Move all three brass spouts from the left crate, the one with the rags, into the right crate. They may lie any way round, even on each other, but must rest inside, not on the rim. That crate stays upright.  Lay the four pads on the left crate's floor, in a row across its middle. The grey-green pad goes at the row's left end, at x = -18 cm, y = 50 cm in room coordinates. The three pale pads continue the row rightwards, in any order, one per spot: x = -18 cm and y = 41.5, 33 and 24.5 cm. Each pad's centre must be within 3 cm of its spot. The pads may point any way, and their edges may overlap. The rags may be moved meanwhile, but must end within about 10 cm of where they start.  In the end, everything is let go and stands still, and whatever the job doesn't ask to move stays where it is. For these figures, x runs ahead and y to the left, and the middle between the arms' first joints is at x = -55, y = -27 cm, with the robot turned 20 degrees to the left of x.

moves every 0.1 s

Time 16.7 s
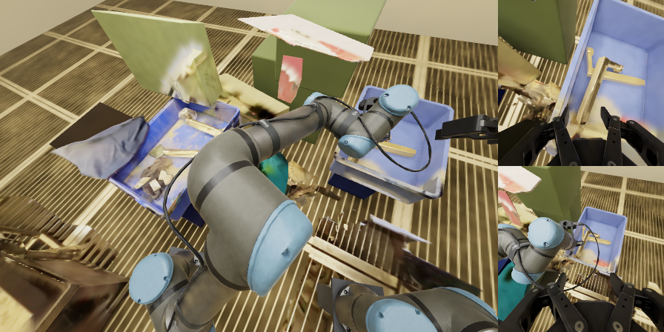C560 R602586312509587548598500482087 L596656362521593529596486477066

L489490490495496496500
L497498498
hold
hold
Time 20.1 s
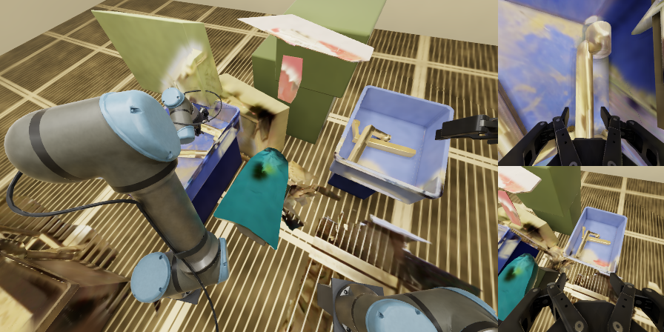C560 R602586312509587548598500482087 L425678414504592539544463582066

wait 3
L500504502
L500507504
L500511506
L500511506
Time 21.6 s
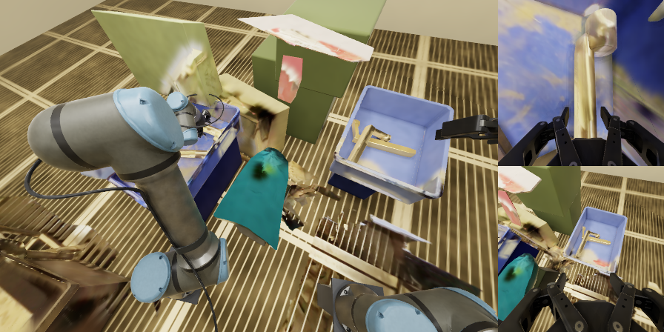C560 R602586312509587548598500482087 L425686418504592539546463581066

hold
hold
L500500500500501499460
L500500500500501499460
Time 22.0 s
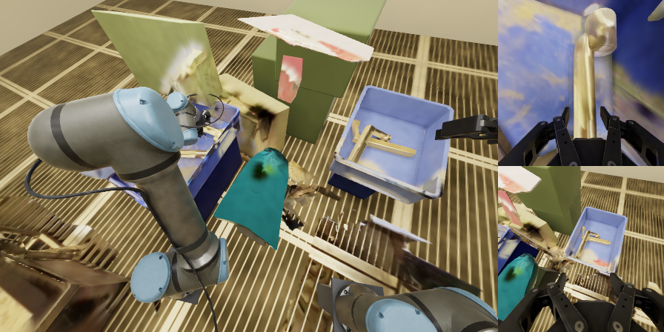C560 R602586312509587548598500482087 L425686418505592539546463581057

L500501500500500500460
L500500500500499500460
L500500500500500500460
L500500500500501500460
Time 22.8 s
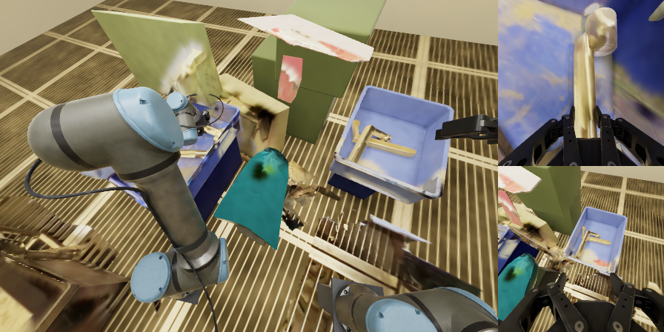C560 R602586312509587548598500482087 L425686418505592539545463581042

hold
L500494499
L500488498
L500488498
L500487499
L499486498
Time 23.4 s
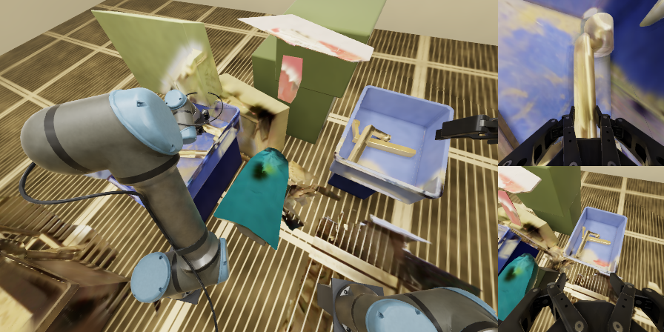C560 R602586312509587548598500482087 L425682417505592539545464581042

L499487499
L499492500
L500498501
L500498501
L500498501
L500498501
L500498501
L500498501
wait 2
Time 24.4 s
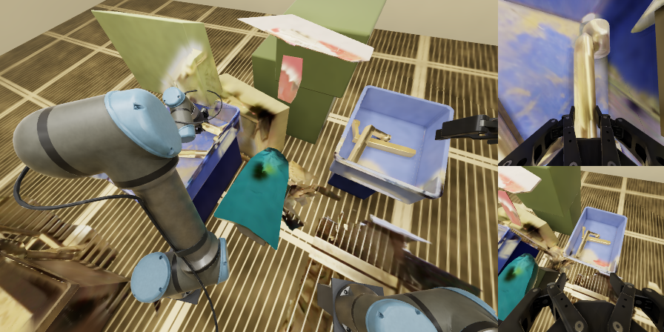C560 R602586312509587548598500482087 L425680417505592539545463581042

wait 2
L500490497500498500490
L500466486498492499490
L501439471496484498490
L504424458495479497490
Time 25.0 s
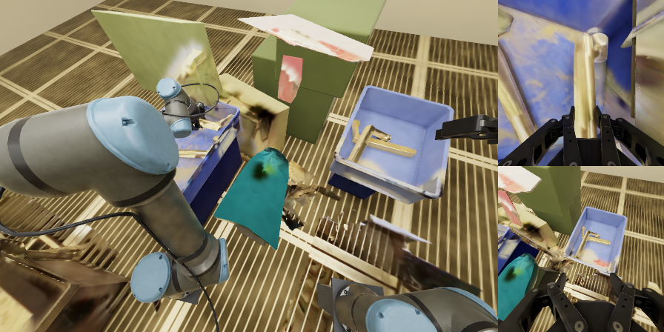C560 R602586312509587548598500482087 L425665411502593537534465587042

L505428455496479498490
L504449464497485499490
L502477481499493500490
L501496494
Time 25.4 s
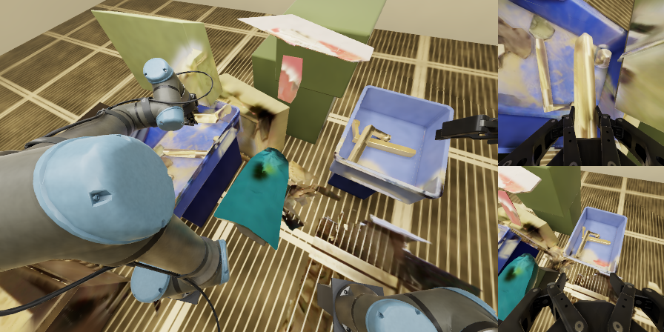C560 R602586312509587548598500482087 L426648400497594535518466592042

L501503499
L500502499
L500502499
L500502499
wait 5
L508500500
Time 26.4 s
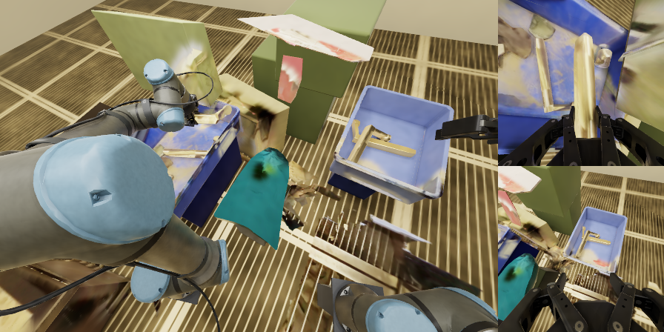C560 R602586312509587548598500482087 L426649400497594535519467592042

L528498500500504500490
L558494498499509499490
L588490493499515499490
L612487484500519499490
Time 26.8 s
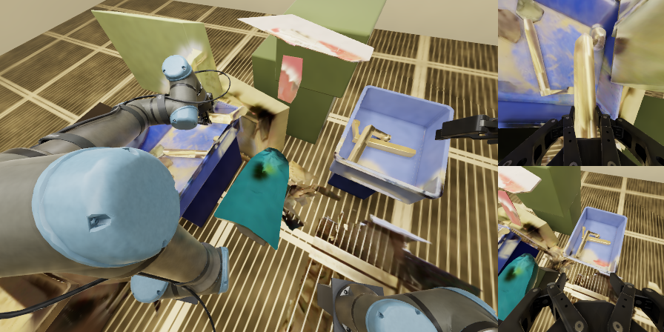C560 R602586312509587548598500482087 L448647398502594534530468590042

L630487471500522499490
L639484457500524499490
L643482442499525499490
L591488459500516500490
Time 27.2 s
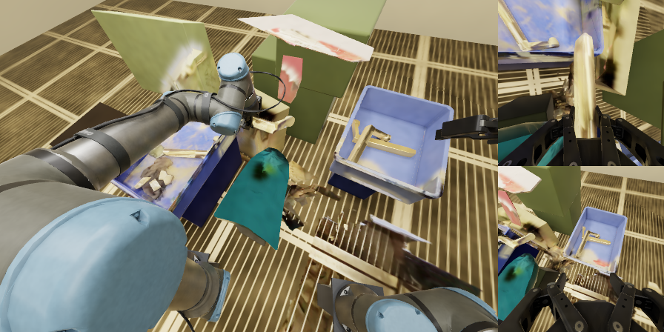C560 R602586312509587548598500482087 L497642382512594531555468577042

L587487451500516500490
L590487439500518500490
L583489443500517499490
L569490442500514499490
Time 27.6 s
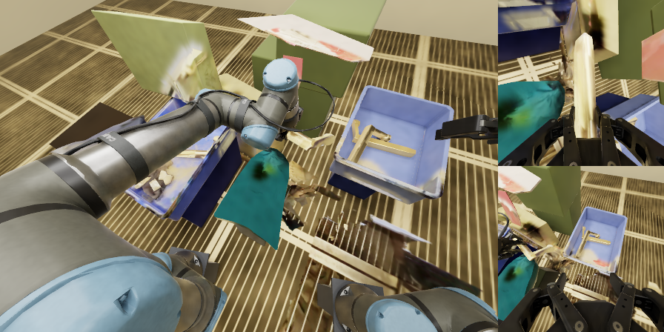C560 R602586312509587548598500482087 L526639364518594527569468565042

L564490438500514500490
L579487418499518500490
L556488437500514500490
L533493460500508500490
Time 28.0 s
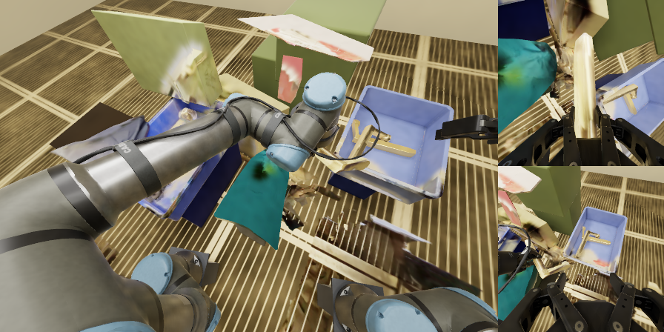C560 R602586312509587548598500482087 L548635340523595523580469552042

L515495482500504499490
L503498496
hold
hold
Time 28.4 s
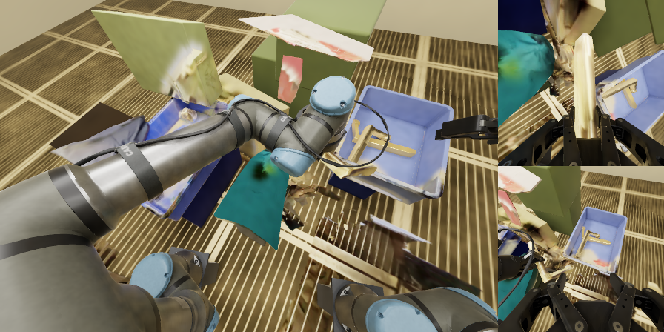C560 R602586312509587548598500482087 L550635337524595522580468550042

L500498501
L500498501
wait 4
L504500502
L516500508501504500490
L533501516501509499490
L551504524502516498490
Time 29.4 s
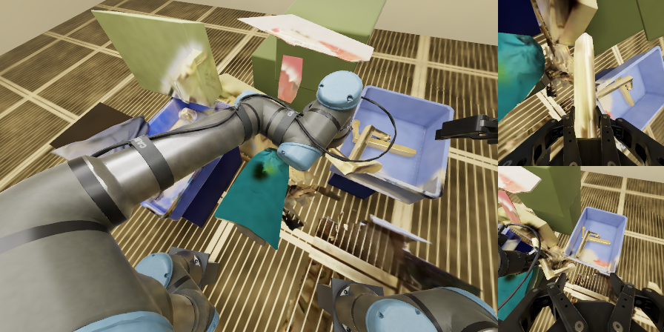C560 R602586312509587548598500482087 L558635341526594522583467544042

L566508530502520496490
L578513534503524495490
L586519535504526494490
L591527534505528494490
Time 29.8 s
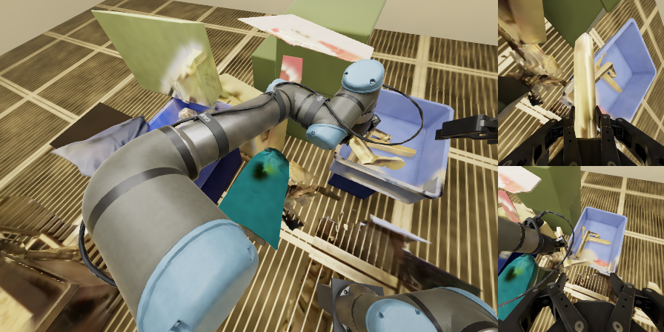C560 R602586312509587548598500482087 L585639353538591516590460516042

L593534531506529494490
L592541527507530493490
L588548521507530492490
L581551515508529492490
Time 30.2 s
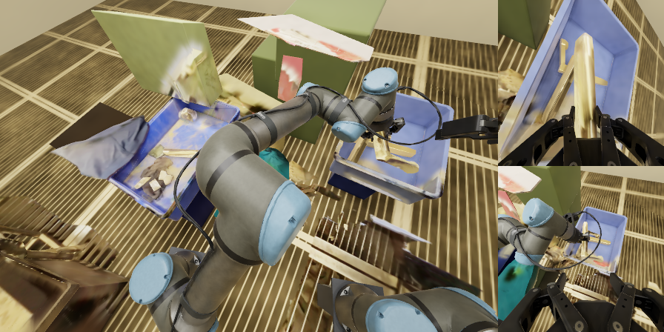C560 R602586312509587548598500482087 L618654363550586507585452479042

L572553509508527492490
L562551503508524493490
L551548499507521493490
L540541496506518494490
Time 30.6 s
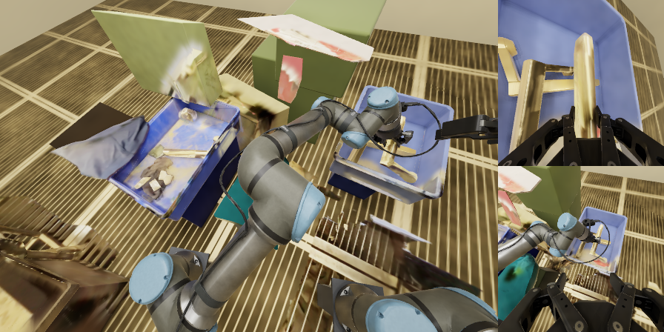C560 R602586312509587548598500482087 L640671365559581499570448451042

L529533495505513495490
L518520496503508497490
L508510497501503499490
L502503498
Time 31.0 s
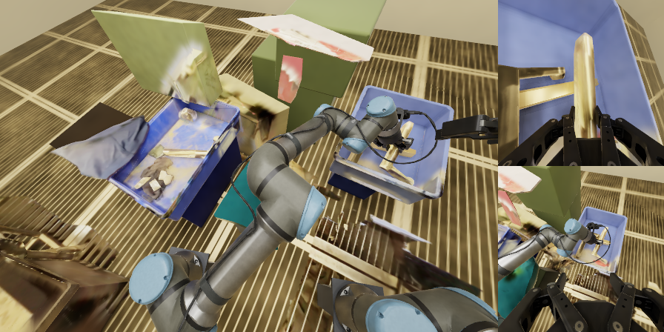C560 R602586312509587548598500482087 L646678364562579497563448443042

L501502498
L501502499
L501502499
L500502498
L500502498
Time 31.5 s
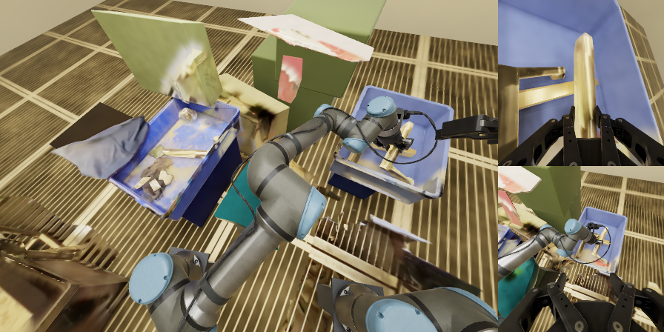C560 R602586312509587548598500482087 L646679364562579496563448443042

hold
L501498500
hold
hold
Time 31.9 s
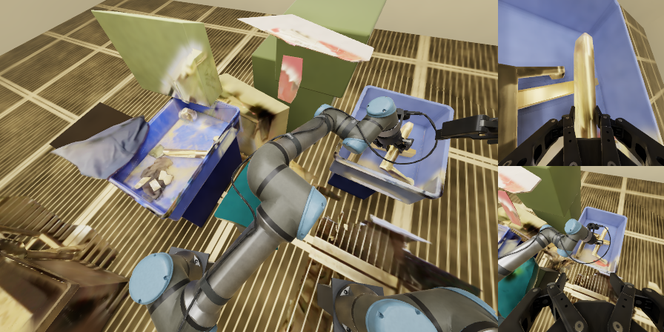C560 R602586312509587548598500482087 L646678364562579496563448443042

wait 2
L500505500
L500510500
L500510500
L500510499
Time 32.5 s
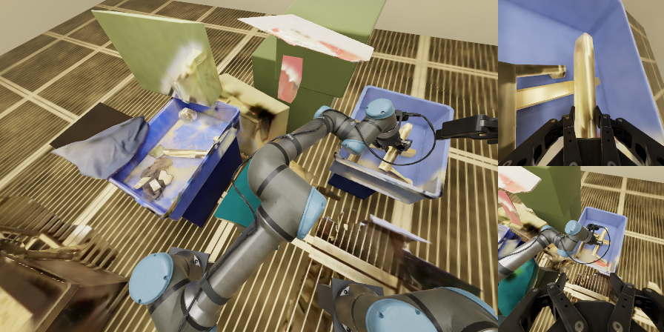C560 R602586312509587548598500482087 L646680364562579496563448443042

L500510499
L500511499
L500508500
L500504500
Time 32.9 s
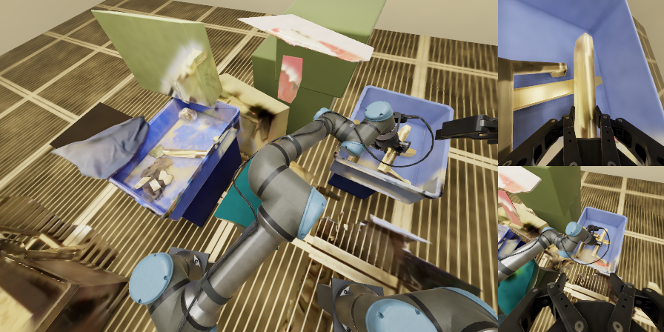C560 R602586312509587548598500482087 L646683363562579496563448443042

L500503500500500500525
L500501500500500500525
L500501500500500500525
L499502500500500500518
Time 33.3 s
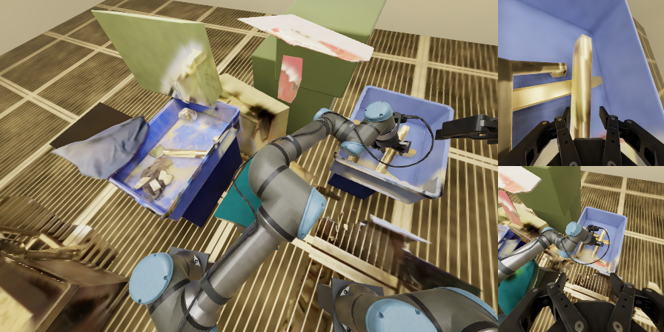C560 R602586312509587548598500482087 L646683363562578496563448443064

L496498500500500500505
L493494501
L491489501
L491488502
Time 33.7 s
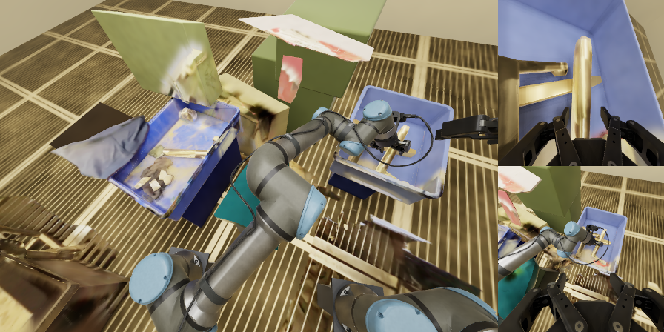C560 R602586312509587548598500482087 L644681363562578496563447443066

L491488502
L491488502
L494492502
L497496501
